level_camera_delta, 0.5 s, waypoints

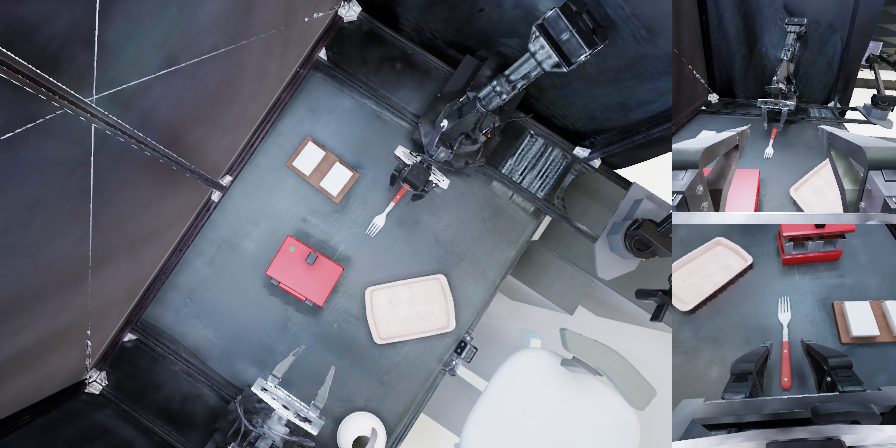R 155 1129 151, -46 66 -59, -80 -2 60, 44. L -44 890 -205, 55 2 84, 84 -7 -54, 63. Camera 1182, -1 100 7, 100 1 0

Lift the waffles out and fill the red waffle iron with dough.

R505511507502501496501 L500500500
